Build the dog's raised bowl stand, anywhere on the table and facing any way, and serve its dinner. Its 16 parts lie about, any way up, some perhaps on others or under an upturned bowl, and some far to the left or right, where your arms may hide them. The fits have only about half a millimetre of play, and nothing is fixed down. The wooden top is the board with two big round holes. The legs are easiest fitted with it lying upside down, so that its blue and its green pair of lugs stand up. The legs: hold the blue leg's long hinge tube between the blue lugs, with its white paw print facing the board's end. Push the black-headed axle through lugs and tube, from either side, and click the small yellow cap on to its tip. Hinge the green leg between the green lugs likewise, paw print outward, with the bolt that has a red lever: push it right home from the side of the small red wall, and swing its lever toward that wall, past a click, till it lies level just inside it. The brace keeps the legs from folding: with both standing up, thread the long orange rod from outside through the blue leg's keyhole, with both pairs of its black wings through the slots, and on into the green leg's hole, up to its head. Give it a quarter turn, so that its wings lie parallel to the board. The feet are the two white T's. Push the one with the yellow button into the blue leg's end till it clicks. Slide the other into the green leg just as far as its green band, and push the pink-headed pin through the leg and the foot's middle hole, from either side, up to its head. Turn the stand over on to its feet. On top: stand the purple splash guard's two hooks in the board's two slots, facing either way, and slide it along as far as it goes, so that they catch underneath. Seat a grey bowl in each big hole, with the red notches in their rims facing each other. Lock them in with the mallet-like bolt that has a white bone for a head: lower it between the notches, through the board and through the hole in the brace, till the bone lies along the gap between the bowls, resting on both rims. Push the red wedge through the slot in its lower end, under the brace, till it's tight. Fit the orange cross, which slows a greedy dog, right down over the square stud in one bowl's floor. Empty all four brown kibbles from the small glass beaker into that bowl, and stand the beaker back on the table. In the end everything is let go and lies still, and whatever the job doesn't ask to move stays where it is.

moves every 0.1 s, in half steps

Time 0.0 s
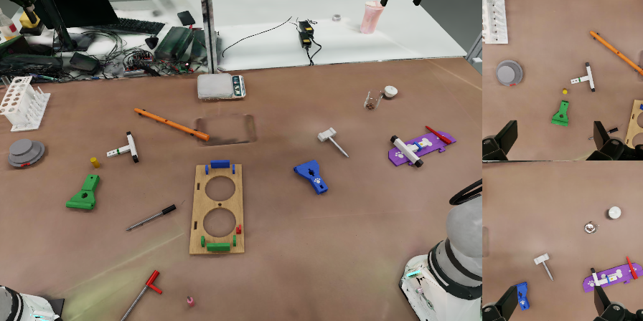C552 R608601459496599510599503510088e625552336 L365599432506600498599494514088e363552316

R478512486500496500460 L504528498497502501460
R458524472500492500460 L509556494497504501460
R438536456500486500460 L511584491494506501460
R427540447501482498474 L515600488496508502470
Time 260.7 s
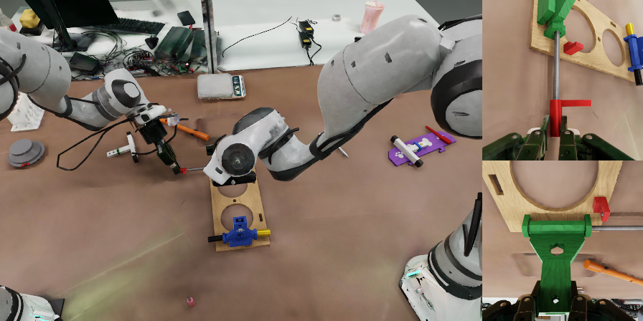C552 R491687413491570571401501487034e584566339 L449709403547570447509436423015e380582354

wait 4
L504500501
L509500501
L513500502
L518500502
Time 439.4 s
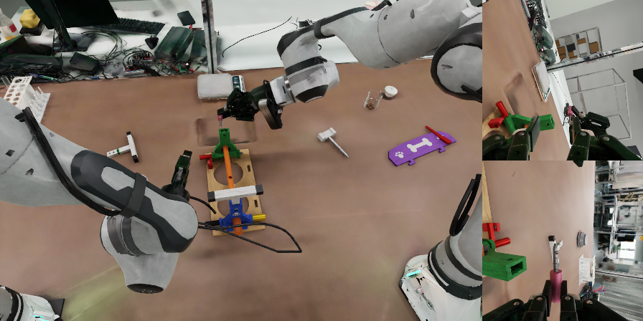C552 R485668430409541495459409495013e597568356 L464665382510511599523403509042e394554307

R495526573497492491490 L470490480499484480500
R496534572497490491490 L469490482499484480500
R500544569497490491490 L468492483499482476500
R503552576498488489490 L463492483497480472500
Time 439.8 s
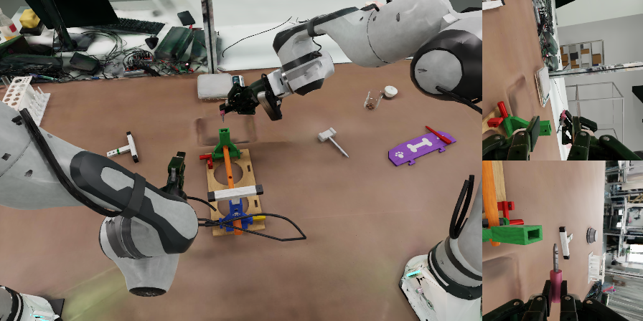C552 R486673440412546493454411494013e595574362 L460665381505512599510401511042e394554306

R499540559497490493490 L472492484499484480500
R497548522498492496490 L467492485498480474500
R497556483498494496490 L459492485498476467500
R497544472498494496490 L454492486499472458500
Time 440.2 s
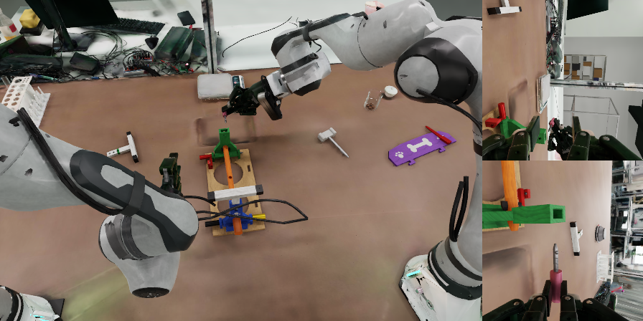C552 R487681445413548491452412495013e593580367 L456665381498513599494401513042e394554305

R495524475501494498490 L454492486500470457500
R496506485503494499490 L453494488501470455500
R497498491503494499490 L454494489501470455500
R497496491 L455496492502468453500
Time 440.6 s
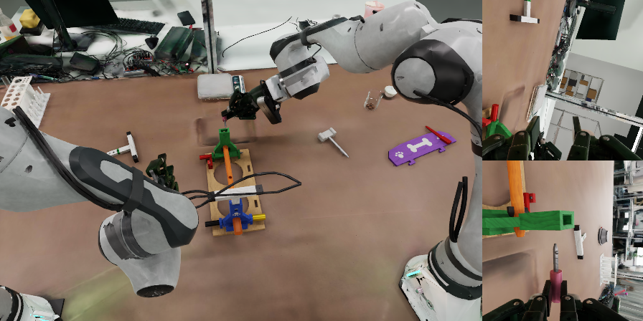C552 R487684444413549490451413496013e592581368 L449665380488514598469405510042e394553304

R497496491 L457496493502468453500
R497496491 L457496496504468455500
R498496492 L461496498504466455500
R501496496 L461498501504466455500
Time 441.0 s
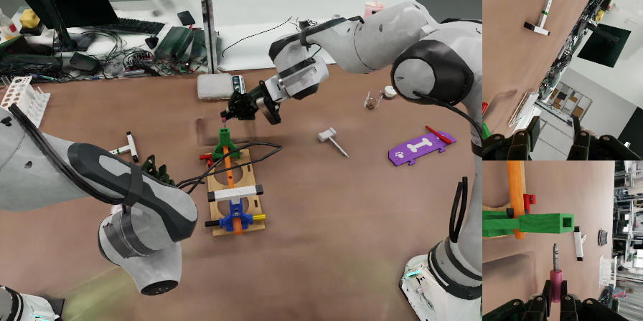C552 R486684443413549489452413494013e592581368 L443665380478516596446416501042e393553304

R502496497 L463498505504464455500
R503496499 L464500507505464456500
R503496502 L465500510506464454500
R503496502 L465502510508464455500
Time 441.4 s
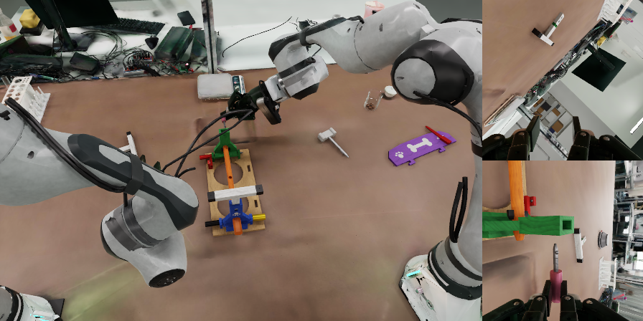C552 R486683442414549488452413493013e592580367 L438665381468518593429431489042e393553304

R503498502 L465506510508464455500
L466506511508464455500
L467508510509464458500
L469508511509462458500
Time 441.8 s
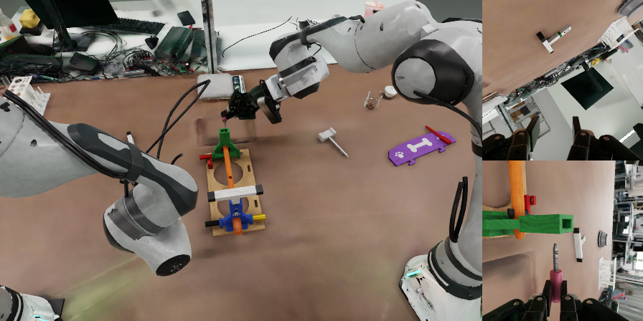C552 R487683443414549488452413493013e592580367 L433666383459520589418450473042e392553305

L471510512509462458500
L472510513511462457500
L472514513511462457500
L473516511513462458500
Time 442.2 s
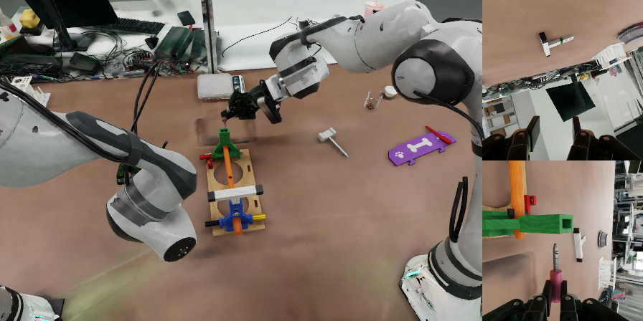C552 R487683443414549488452413493013e592580367 L428666385450523584414472457042e391553306

L475518512512460460500
L477520513512460460500
L478522515514460461500
L478526515514460461500
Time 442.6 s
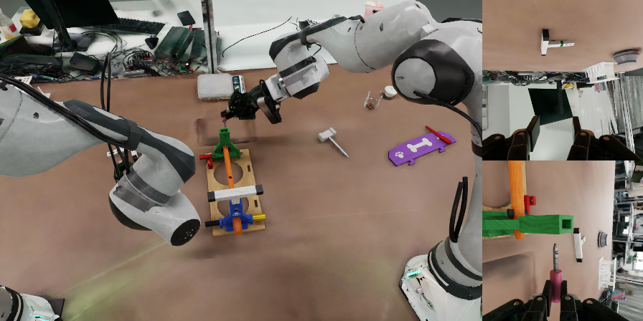C552 R486683442414549488452413493013e592580367 L424666388443527578419495442042e391553308

L480528513514460461500
L481530514515460462500
L483530515515460462500
L492528509509468472500
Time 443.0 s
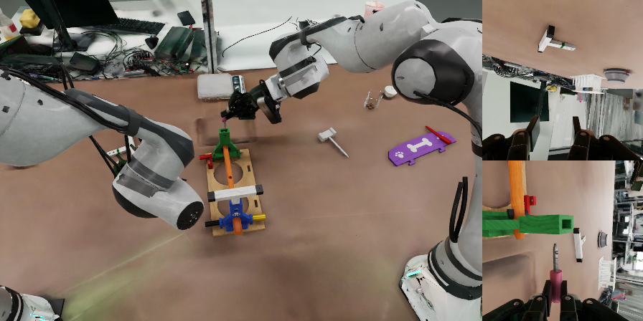C552 R486683442414549488452413493013e592580367 L420667390436530571430517430042e391554310

L493526507508470477500
L494526506508472477500
L494526506508472477500
L493526507508472477500
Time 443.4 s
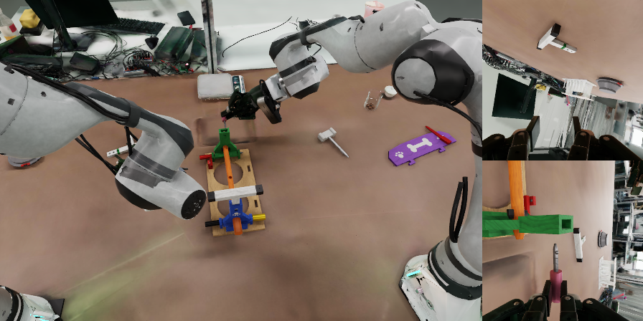C552 R486683442414549488452413493013e592580367 L418668392433532567441530425042e391555312

L493526507508472477500
L492526509508470477500
L497526505504476483500
L502524501501482488500
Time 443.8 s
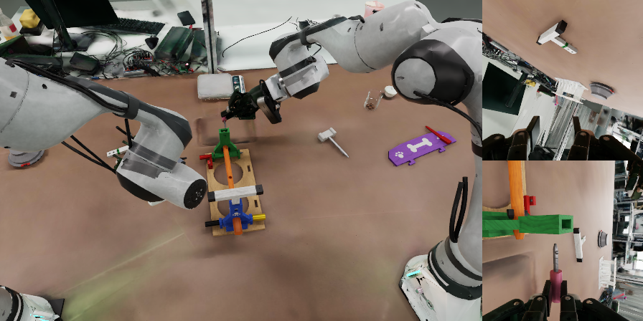C552 R486683442414549488452413493013e592580367 L415668394430534562452541423042e391555313

L507524497497488493500
L508522496493490496500
L509520494492492497500
L508520496492492497500
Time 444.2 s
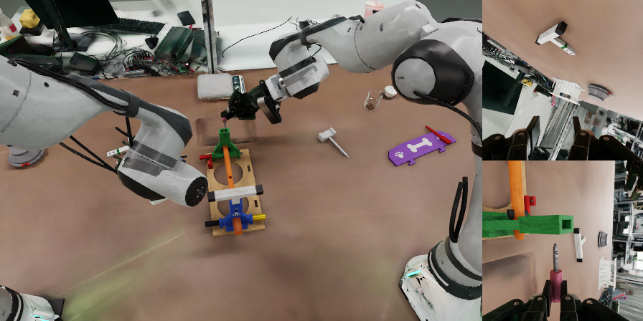C552 R487683442414549488451413493013e592580367 L415669393429536561454542422042e391556314

L508518498494494498500
L507514500496496499500
L504508501
hold
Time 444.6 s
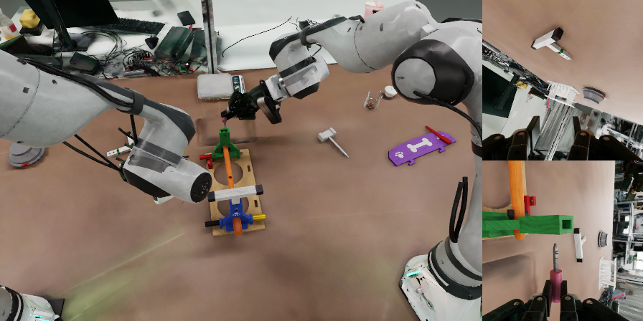C552 R487683442414549488451413493013e592580367 L416672394428538558457541419042e393557316

L501496498
L501492496
L499490497
L499490497
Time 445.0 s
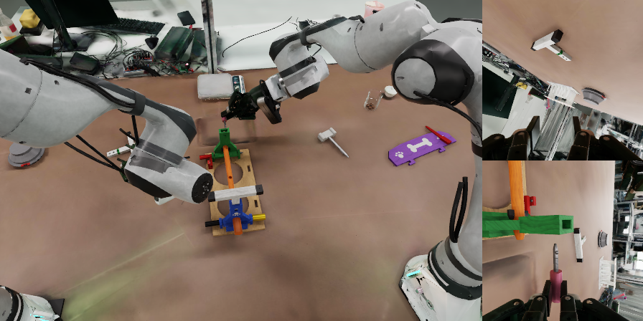C552 R487683442414549488451413493013e592580367 L417672393428538558457541420042e393557317

L496490499
L496492499
L496492499
L497494501
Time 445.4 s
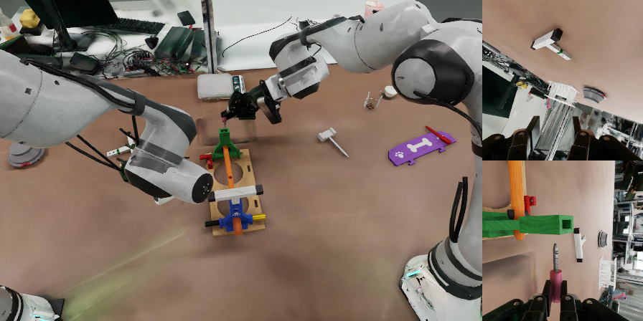C552 R487683442414549488451413493013e592580367 L416672393427537558457540419042e393557316

L498494499
L498496499
L497498498
hold
